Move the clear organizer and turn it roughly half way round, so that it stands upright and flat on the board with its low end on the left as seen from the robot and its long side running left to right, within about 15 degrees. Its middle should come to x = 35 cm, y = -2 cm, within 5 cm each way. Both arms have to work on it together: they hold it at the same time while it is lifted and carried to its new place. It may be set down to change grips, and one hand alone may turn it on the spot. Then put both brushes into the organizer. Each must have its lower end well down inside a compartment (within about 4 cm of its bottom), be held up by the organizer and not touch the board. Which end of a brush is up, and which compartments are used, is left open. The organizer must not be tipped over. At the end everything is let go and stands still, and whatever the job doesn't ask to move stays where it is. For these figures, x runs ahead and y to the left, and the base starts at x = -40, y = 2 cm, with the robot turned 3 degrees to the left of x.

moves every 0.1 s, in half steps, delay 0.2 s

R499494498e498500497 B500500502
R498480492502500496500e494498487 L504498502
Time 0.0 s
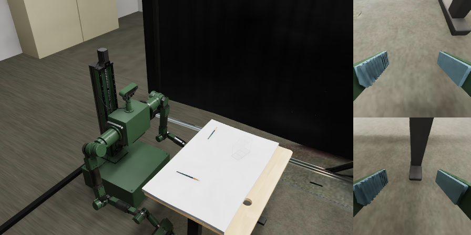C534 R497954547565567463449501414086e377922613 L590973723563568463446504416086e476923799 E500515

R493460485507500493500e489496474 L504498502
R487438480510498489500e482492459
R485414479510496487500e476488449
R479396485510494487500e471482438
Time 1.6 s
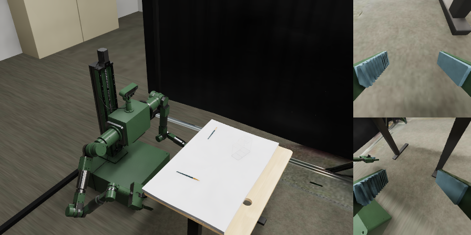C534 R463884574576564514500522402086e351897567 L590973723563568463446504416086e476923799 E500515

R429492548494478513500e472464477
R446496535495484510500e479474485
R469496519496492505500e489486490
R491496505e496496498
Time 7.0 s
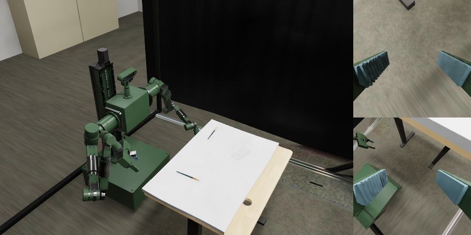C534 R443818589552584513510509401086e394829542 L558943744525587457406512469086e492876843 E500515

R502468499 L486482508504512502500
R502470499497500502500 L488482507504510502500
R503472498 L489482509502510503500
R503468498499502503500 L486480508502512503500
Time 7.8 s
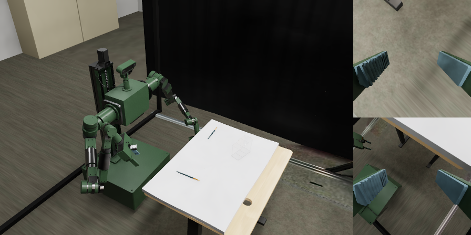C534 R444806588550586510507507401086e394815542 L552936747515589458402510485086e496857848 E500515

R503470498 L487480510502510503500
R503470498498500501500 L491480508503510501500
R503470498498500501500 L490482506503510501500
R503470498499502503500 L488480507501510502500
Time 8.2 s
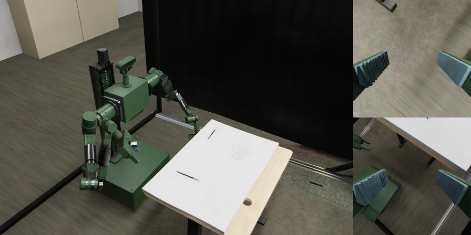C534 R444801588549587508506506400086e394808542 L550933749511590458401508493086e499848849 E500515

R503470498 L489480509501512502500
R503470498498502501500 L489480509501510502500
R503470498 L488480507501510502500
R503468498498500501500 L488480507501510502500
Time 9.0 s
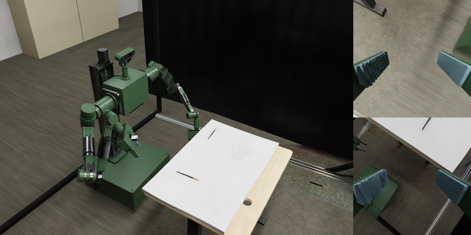C534 R445789587547588506504504400086e394794542 L545926753502591458401506509086e504830850 E500515

R505468497 L491480508501508502500
R505470497 L490480506501510502500
R503472498498502501500 L490480506501510502500
R503470498 L490480506501508502500
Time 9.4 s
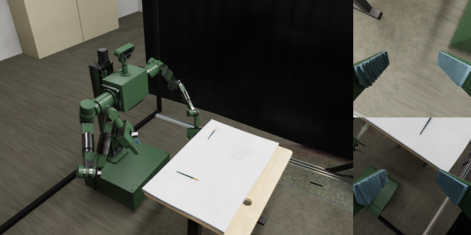C534 R446783586546589504503503400086e394787542 L542923754497591458401504516086e506822851 E500515

R505468497 L491478508499508503500
R505472497 L491480508499508503500
R505472497499500503500 L491480508501508502500
R505470497 L490478506500508500500
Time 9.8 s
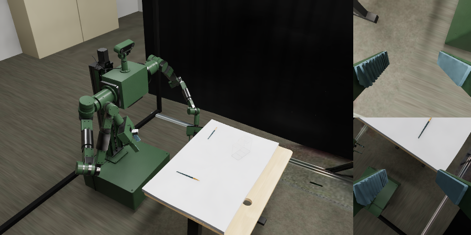C534 R447778585546589503502502400086e394781542 L540919756493591459403503522086e508815850 E500515

R505468497 L491476505498508501500
R505470497498502501500 L490480506499508503500
R507470496 L491480508501508502500
R507470496 L491478505500506500500
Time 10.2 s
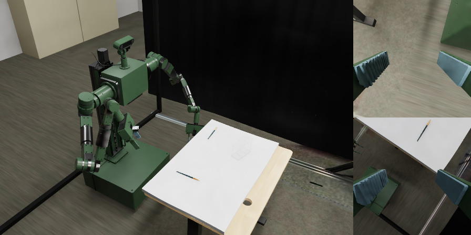C534 R448772585544590502502502400086e394775542 L538915757490591459404502528086e509808850 E500515

R505470497 L491478505498506501500
R505472497 L490480506499508503500
R507472496 L490480506501506502500
R509470495498502501500 L491478505500506500500
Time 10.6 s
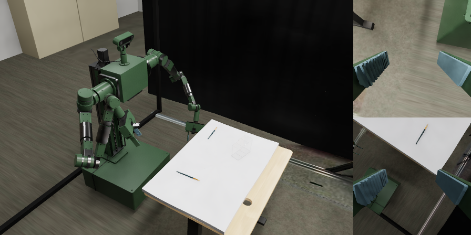C534 R449767584544590502501501400086e394769543 L536911758487590459406501533086e510802850 E500515

R509470495 L491478508498506501500
R509472495 L491478505499506503500
R510474494 L491478505
R512472493 L491478505500506500500
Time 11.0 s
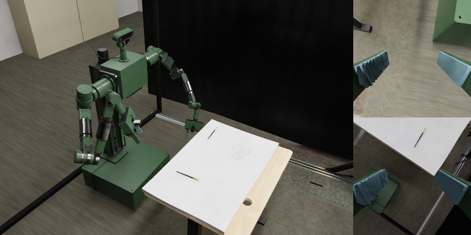C534 R450761583544590500500500400086e395764543 L534907760484590460407500538086e511796850 E500515

R512472493 L493478507498506501500
R512474493 L491478505499504503500
R507484496 L495488503
R502494499 L500496500
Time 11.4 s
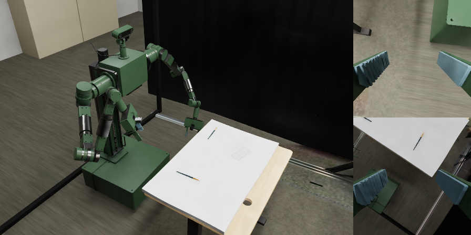C534 R452756581544590500500500400086e396760543 L532904760482590460409500541086e511791850 E500515

hold
hold
L498494492e501500497
L491484466499500505500e506508487
L484470435497500511500e512516469
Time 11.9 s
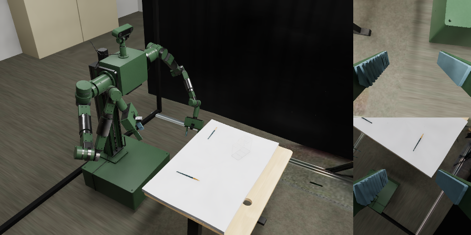C534 R453755581544590500500500400086e396758543 L532902761481590460409499541086e512790849 E500515

L476450400495502515500e518524454
L469430376494504518500e525528438
L464410360495506519500e533528424
L457390353498510520500e542526408
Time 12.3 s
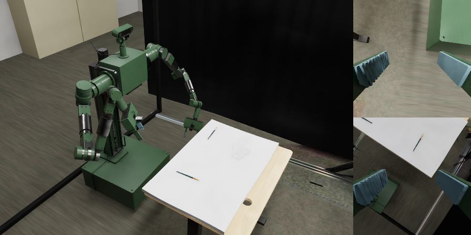C534 R453755581544590501500500400086e396758543 L527895746473587459410492542086e515793842 E500515

L453370353500514516500e548520394
L451354361503518512500e555510382
L449342379507522507500e557498371
L453336400509526499500e560484365
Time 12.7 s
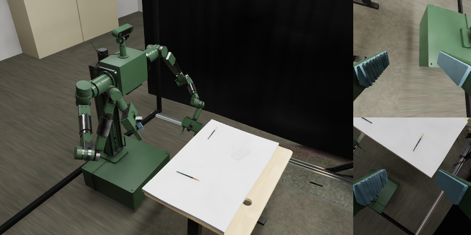C534 R453755581544590501500500400086e396758543 L517871717458583463415479549086e524798822 E500515

L458336420511528491500e560470360
L466342444514528484500e557456360
L475350463514526477500e550442364
L486360478515522470500e545432370
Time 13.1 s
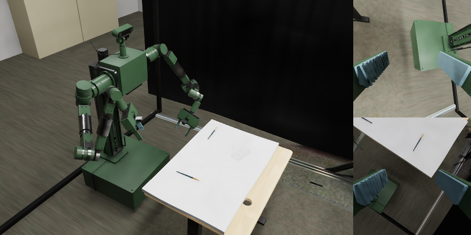C534 R453755581544590501500500400086e396758543 L507838698453586479425475561086e536794794 E500515

L495372489513518464500e535426380
L502382496509518462500e528422389
L510396501508514463500e520424406
L515410505506510464500e512430420
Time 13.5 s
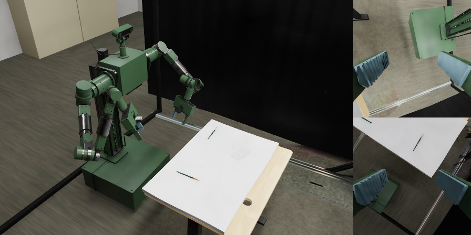C534 R453755581544590500500500400086e396758543 L504813694469595494430482569085e544782770 E500515

L514426503505508469500e508440436
L511446503503504477500e505454455
L505468501499502487500e501472476
L503486501e502490492
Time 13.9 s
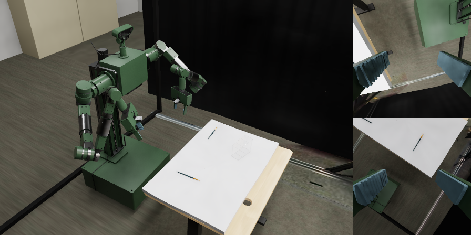C534 R453755581544590500500500400086e396758543 L507793695496600500433497574085e547768753 E500515

hold
hold
hold
hold
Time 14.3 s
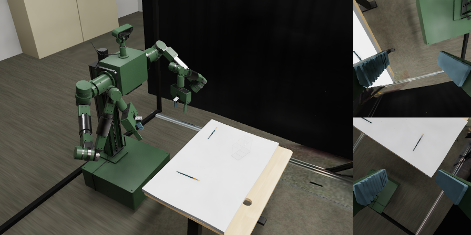C534 R453755581544590500500500400086e396758543 L508790696500600500434500575085e547765750 E500518

E500676
E500676
E500633
E500563
E500514
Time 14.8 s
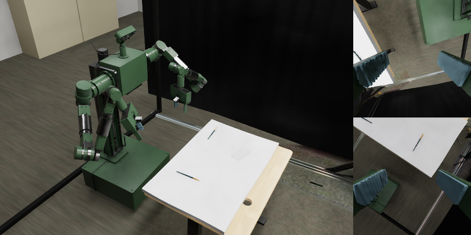C534 R453755581544590500500500400086e396758543 L508790696500600500434500575085e547765750 E500539

hold
B505498500
B510497500
B514495500
B518494500
